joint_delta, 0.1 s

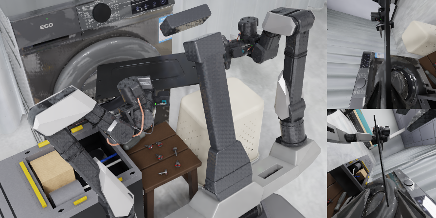R joints -1 76 -18 -69 75 -77, 276 -175 683, 28 96 -7, 43 -6 90, 42. L joints -92 70 -15 -66 56 107, 211 100 728, 80 -56 -22, -24 3 -97, 5. Camera -581 575 1467, 61 -42 -67, -56 -83 0

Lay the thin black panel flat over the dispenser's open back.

R561481505461497453501 L497499498483495504495
